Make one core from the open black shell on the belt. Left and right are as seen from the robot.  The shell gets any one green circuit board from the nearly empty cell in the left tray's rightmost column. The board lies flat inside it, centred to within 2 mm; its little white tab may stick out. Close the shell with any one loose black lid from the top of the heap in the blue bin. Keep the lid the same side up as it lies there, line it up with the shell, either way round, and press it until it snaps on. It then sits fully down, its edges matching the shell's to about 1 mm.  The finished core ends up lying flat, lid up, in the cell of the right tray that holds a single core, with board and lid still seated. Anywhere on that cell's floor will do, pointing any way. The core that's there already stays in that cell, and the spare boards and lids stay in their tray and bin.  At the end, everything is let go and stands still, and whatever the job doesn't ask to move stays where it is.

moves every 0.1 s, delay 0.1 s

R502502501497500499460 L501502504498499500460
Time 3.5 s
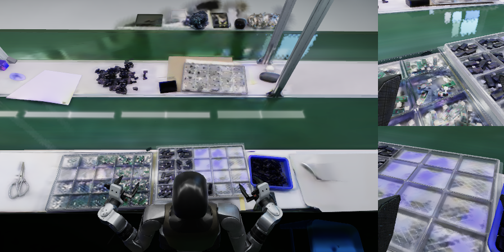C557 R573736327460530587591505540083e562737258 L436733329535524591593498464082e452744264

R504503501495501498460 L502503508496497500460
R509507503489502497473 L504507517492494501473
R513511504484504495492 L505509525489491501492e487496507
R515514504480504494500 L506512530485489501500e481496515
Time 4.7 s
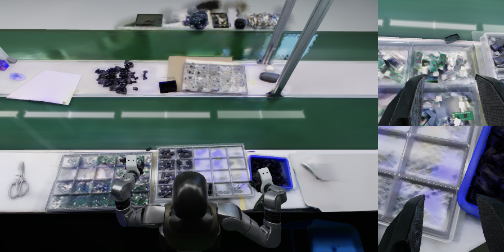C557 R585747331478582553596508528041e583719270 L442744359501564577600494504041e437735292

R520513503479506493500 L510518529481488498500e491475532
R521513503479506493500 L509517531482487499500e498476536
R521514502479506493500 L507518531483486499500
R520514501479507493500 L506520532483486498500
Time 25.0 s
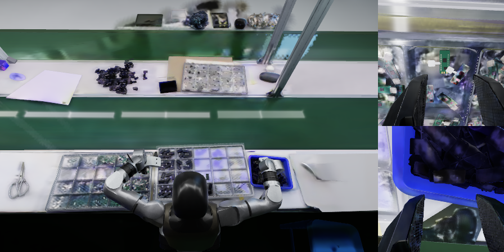C557 R600757333500600497599501513041e585704300 L449756347500600499507499400031e432694309

L501505502500500500493
L502505502
L501505502
L502505501
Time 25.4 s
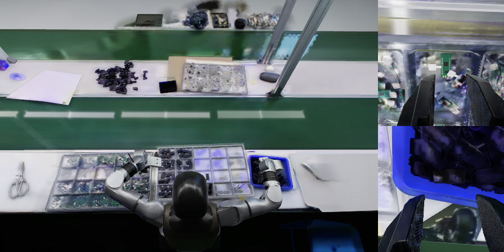C557 R600757333500600497599501513041e585704300 L450758347500600499506499400024e432694310

L501505501
L501505501500498500500
L501506501
L501505500
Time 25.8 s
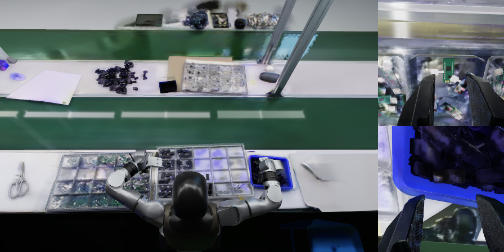C557 R600757333500600497599501513041e585704300 L450760348499600499506500400024e433695311

L500505500
L500505500
L500506500
L500505500
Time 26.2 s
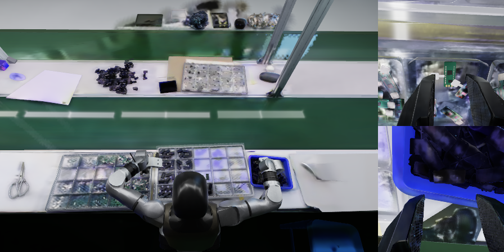C557 R600757333500600497599501513041e585704300 L450762348499600499507500400024e433696311

L500505499
L501506499
L501505499
L501505500
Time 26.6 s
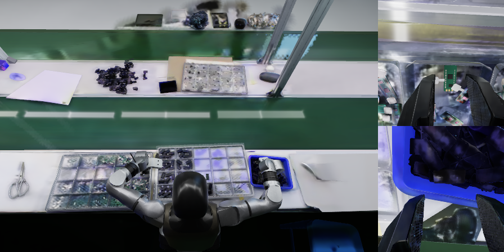C557 R600757333500600497599501513041e585704300 L450763348499600499507500400024e433697312

L500504500
L500504500
L500504500
L500500500
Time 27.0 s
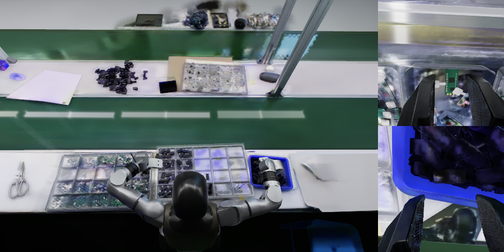C557 R600757333500600497599501513041e585704300 L450764348499600500507500400024e433697312

L500500500
hold
hold
hold
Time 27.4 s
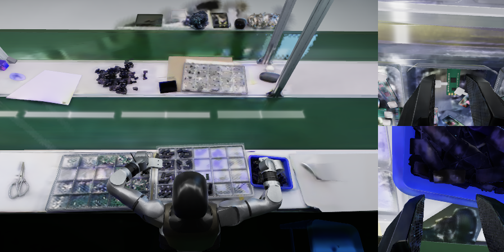C557 R600757333500600497599501513041e585704300 L450764348499600500507500400024e433697312

L500501499
L500501499500500500476
L500501499500500500476
L500501499500500500490
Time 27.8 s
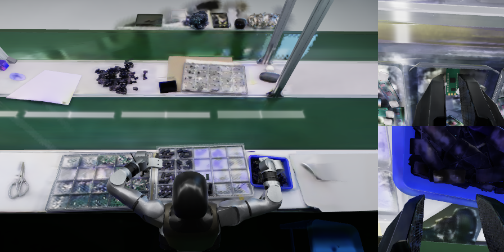C557 R600757333500600497599501513041e585704300 L450764349499600500507500400009e433697312

L501501499500500500492
L500501499499500500492
L500501499500500500492
L500494499
L500487499
L500476500
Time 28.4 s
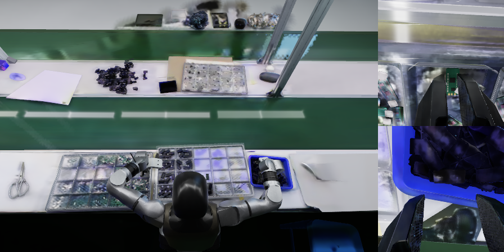C557 R600757333500600497599501513041e585704300 L450764348499600500507500400009e433697312

L500469502
L501477502
L501489502
L500496502
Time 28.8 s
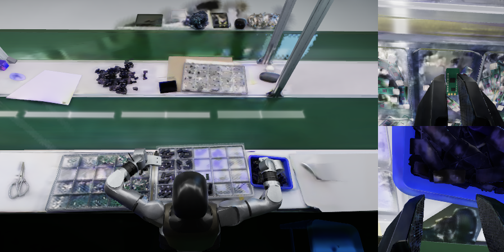C557 R600757333500600497599501513041e585704300 L450756348500600499508499400009e433694310

L500496504
L500496504
L500496504
L500497504
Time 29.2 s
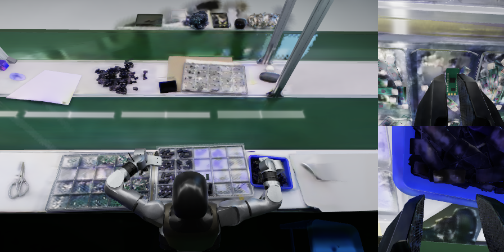C557 R600757333500600497599501513041e585704300 L450756348500600499507499400009e433694310

L500498502
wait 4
L501500502500501500492e501500502
L507500506500505500492e503501506
L514500512500509499492e507502512
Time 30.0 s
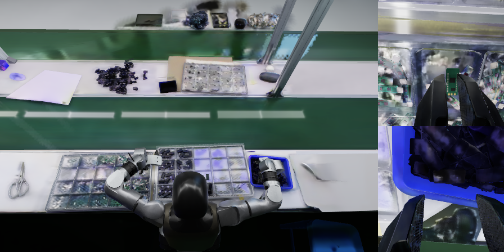C557 R600757333500600497599501513041e585704300 L451755349499600500506500400009e434694311

L523500518501514499492e511503518
L531500522502519498492e515503522
L539499525503523498492e520504525
L545498526503526498492e525504527
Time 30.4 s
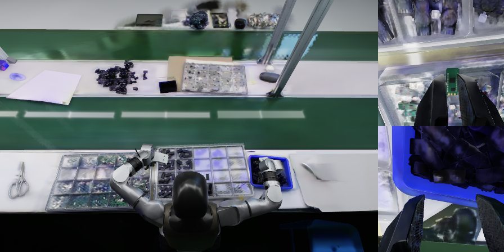C557 R600757333500600497599501513041e585704300 L462755356502600502483502401009e439695318

L552498524503529498492e530505528
L557498521503531499492e535506527
L561498515502533499492e539507525
L564498510502534499492e543507521
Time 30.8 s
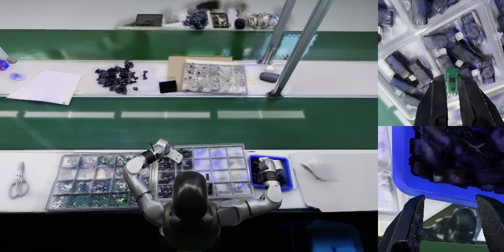C557 R600757333500600497599501513041e585704300 L480756361504600502451504413009e449697327

L564498504502534500492e545506517
L563499497502534500492e547506512
L560500490501533501492e546506507
L555500485501531501492e545506503
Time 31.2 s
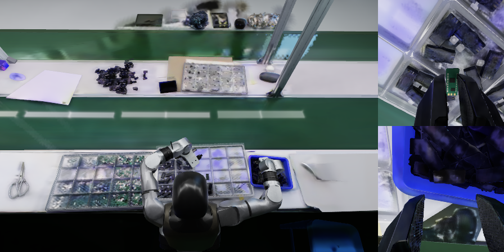C557 R600757333500600497599501513041e585704300 L507757359506600501415505447009e468700332

L550500481501530502492e543506499
L543501480501527503492e539505495
L536502479500525503492e536505493
L529502480500521503492e530504492
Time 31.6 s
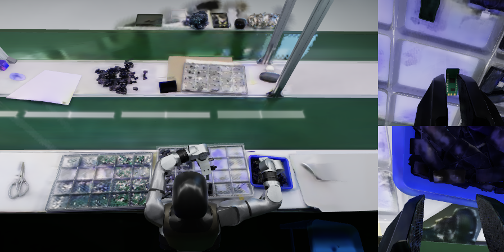C557 R600757333500600497599501513041e585704300 L523758352504600500403503477009e482703332

L522501483500517502492e523503492
L516501487501513502492e517502494
L509500492500508501492e510501496
L504500497500503501492e505500498
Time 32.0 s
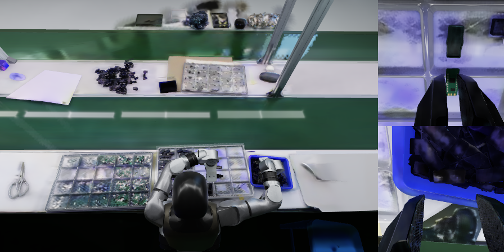C557 R600757333500600497599501513041e585704300 L531758345501600499400501498009e490704329

hold
hold
hold
hold
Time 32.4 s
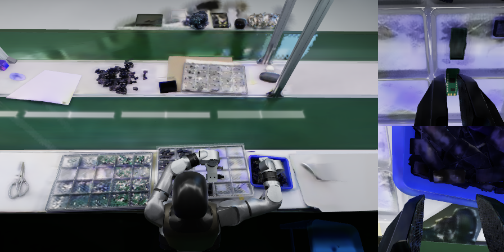C557 R600757333500600497599501513041e585704300 L532758345501600500400501499009e491704329

hold
hold
hold
L499505494500501500492
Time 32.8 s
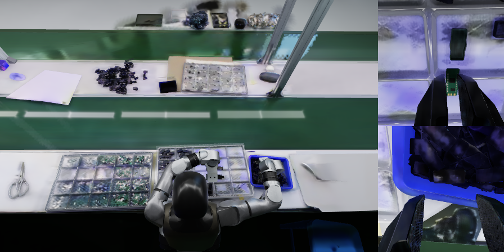C557 R600757333500600497599501513041e585704300 L532758345501600499400501499009e491704329

L499509490
L499509491
L499509493501501500492
L498508494
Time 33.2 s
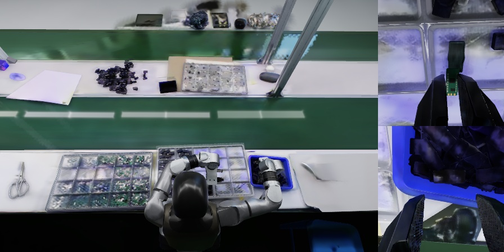C557 R600757333500600497599501513041e585704300 L531761342500600499400500500009e490705329

L498508493500501500492
L499506495
L499505497e499496500
L499505497e499495501
